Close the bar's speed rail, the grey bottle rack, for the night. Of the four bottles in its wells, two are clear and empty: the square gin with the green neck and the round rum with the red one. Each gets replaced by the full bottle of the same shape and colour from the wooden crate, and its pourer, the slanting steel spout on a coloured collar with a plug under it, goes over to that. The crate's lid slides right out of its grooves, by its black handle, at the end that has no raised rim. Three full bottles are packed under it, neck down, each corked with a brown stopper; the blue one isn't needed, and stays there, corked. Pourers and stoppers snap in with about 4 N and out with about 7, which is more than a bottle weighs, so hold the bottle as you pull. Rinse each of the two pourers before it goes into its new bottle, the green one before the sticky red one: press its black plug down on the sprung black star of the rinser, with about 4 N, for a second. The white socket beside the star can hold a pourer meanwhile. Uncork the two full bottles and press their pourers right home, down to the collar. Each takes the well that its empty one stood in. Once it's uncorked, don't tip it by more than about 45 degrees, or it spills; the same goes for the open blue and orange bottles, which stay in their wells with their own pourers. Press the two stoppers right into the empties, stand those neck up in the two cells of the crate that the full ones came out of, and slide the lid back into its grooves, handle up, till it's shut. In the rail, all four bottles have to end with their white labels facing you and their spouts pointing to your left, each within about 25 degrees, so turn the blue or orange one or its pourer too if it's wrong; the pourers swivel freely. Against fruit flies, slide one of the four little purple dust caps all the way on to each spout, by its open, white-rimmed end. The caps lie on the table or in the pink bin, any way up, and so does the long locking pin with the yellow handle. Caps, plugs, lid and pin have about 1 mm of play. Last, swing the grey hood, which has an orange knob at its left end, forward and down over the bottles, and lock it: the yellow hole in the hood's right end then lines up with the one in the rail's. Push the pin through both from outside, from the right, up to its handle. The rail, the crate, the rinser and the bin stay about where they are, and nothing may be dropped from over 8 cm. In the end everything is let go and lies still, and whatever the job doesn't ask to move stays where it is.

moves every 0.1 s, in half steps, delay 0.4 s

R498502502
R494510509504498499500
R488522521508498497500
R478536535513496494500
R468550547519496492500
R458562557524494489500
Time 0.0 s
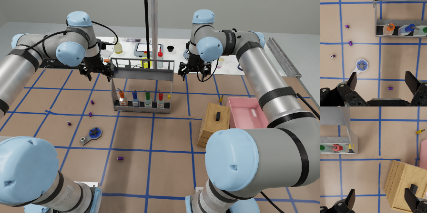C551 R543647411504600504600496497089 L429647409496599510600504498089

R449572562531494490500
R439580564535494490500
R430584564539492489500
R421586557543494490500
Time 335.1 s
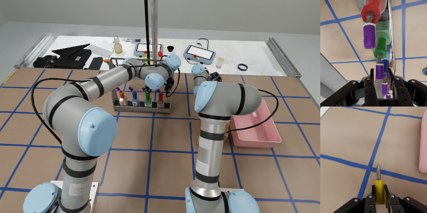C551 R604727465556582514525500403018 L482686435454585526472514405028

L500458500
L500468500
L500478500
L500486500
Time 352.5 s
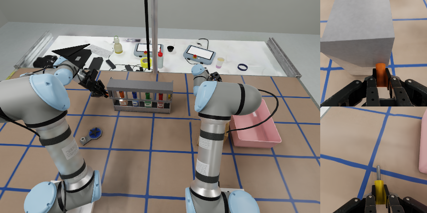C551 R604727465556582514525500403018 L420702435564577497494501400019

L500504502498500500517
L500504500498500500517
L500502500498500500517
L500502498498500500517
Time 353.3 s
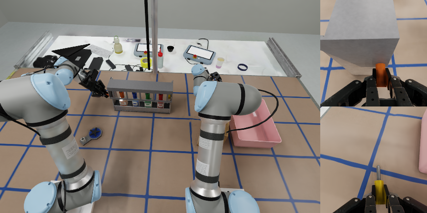C551 R604727465556582514525500403018 L421703436564577496494501400028

L478466500
L477462498
L475462498
L475462498
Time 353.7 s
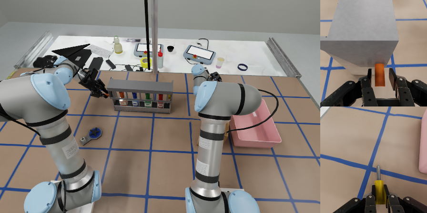C551 R604727465556582514525500403018 L420702436564577496494500400036

L476462500
L476462500
L482470499
L487480498
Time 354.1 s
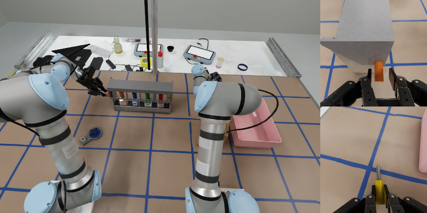C551 R604727465556582514525500403018 L418698436564577496494499400036

L492488499
L496492499
L496496499
L498496498
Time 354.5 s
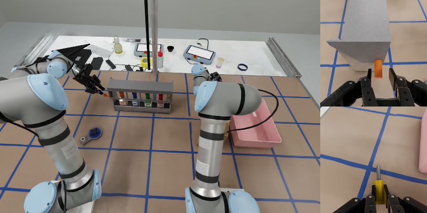C551 R604727465556582514525500403018 L415693437564577496494499400036

L498498498
hold
hold
hold
hold
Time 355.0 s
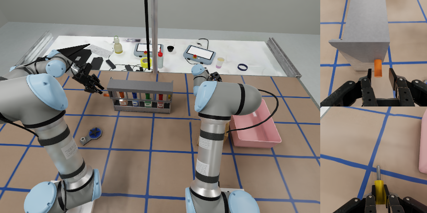C551 R604727465556582514525500403018 L414692437564577496494500400036

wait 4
R498500498498496500490
R493502497494490503490
R489502496491484504490
R485502495485478507490
R482502493481474508490
R478502490477468510490
R473502487476462511490
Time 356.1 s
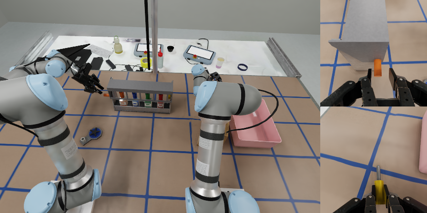C551 R604728465555582514527499404018 L414692436564577496494500400036

R466502484472454513490
R462502483470448516490
R458502479469442518490
R453500478469438518490
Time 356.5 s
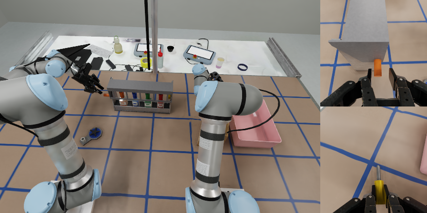C551 R601728464551585514537493407018 L414692436564577496494500400036

R449498475467434520490
R444496474468428522490
R440494472469424522490
R437492469470420524490
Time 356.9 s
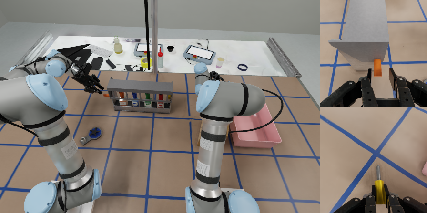C551 R597729462543589513556485418018 L414692436564577496494500400036

R433490468472416526490
R431486466475412527490
R428482464479410528490
R424478463481408530490
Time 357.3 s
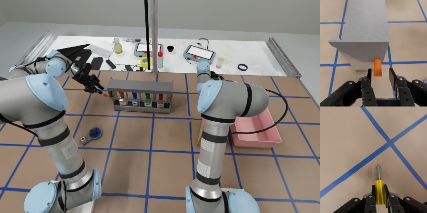C551 R590729459531594511578481441018 L414692436564577496494500400036

R422474462485408531490
R419472460490406532490
R419468460494406532490
R419464460498406533490
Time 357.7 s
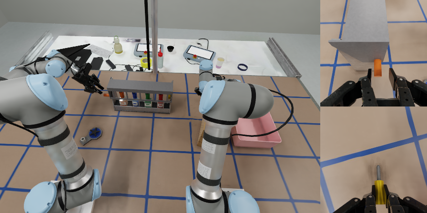C551 R582727455516598509596486475018 L414692436564577496494500400036

R419460460500408533490
R419456460504408534490
R420454462508410533490
R422450462512412534490
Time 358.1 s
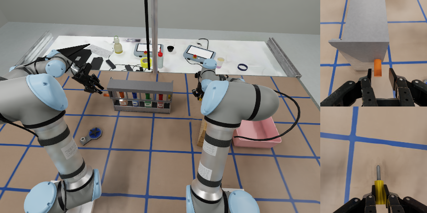C551 R572724451500600507599499514018 L414692436564577496494500400036

R424448463516416534490
R426446465518420533490
R429446466522424532490
R433444468524428532490
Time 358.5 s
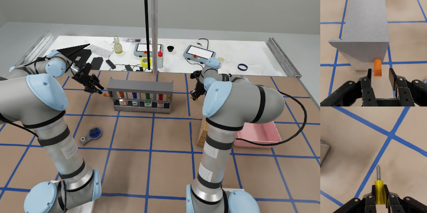C551 R563720446484599504585512551018 L414692436564577496494500400036

R436446471526432530490
R440446472526436528490
R444446474527442527490
R449448477527446525490
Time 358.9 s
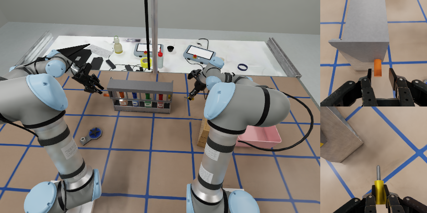C551 R555714442470595503564517575018 L414692436564577496494500400036

R453452478527452524490
R458456481524458520490
R464460482522464518490
R469464485519468517490
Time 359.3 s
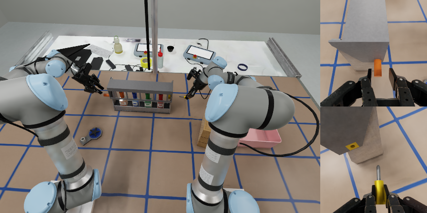C551 R546707438456590503536514592018 L414692436564577496494500400036

R475470488517474513490
R480474491514480510490
R486482492510486508490
R491488496507492505490
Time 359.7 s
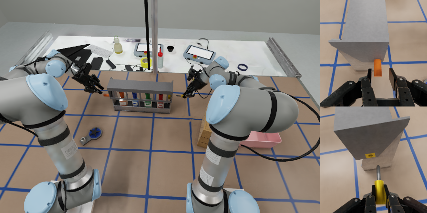C551 R541702436448585503517507598018 L414692436564577496494500400036

R495492497505496503490
R498496498
hold
hold
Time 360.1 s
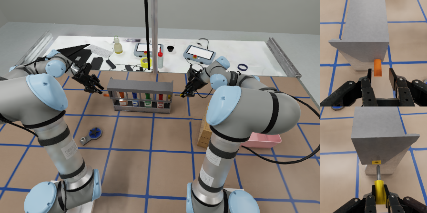C551 R538699435444583503507501600018 L414692436564577496494500400036

hold
hold
hold
hold
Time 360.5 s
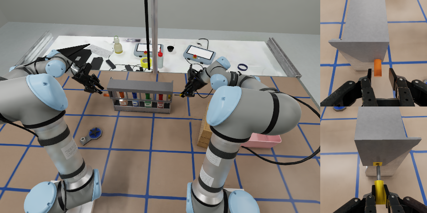C551 R538698435443582503506500600018 L414692436564577496494500400036

R500508500
R500514500
R500520500
R498524500
R496528499
R494528499
R494526499
R490520500
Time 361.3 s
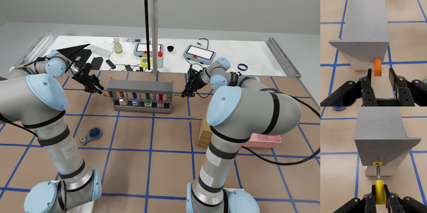C551 R538699435443582504506499600018 L414692436564577496494500400036

R488514500
R486510501
R486508499
R486508499
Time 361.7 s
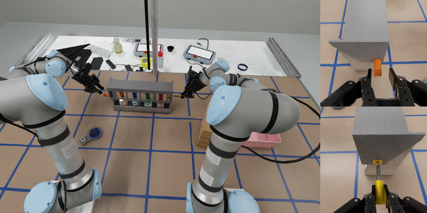C551 R538701435443582504506499600018 L414692436564577496494500400036

R486506499
R488506500
R488506500
R490506500
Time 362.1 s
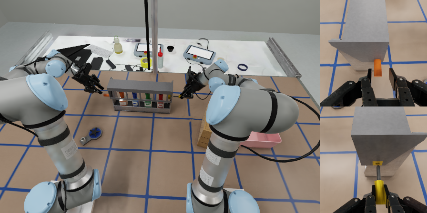C551 R536702435443582504506499600018 L414692436564577496494500400036

R490504500
R490504500
R490504500
R488504500
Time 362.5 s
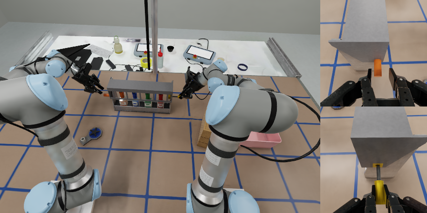C551 R535702435443582504506499600018 L414692436564577496494500400036

R488504500
R488504500
R488504500
R490504500
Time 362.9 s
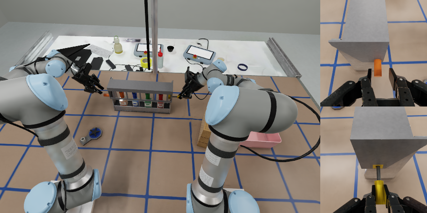C551 R534703435443582504506499600018 L414692436564577496494500400036

R492504501
R494504501
R496504501
R498502500
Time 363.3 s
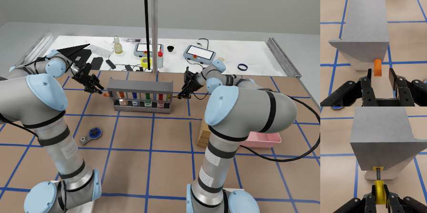C551 R533703435443582504506499600018 L414692436564577496494500400036

hold
hold
R494500501
R490500500
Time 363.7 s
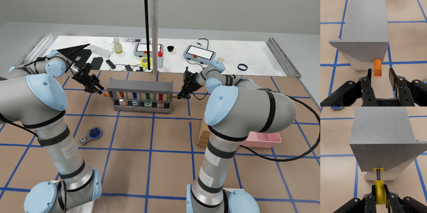C551 R532703435443582504506499600018 L414692436564577496494500400036

R486500501
R486500501
R486500501
R486500501
R488500500
R488500500
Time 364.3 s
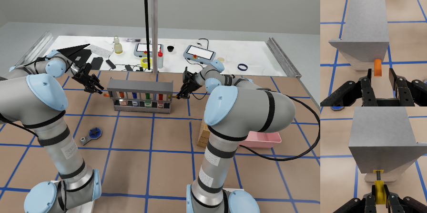C551 R531703435443582504506500600018 L414692436564577496494500400036

R490500502
R490498502
R492498501
R492498501
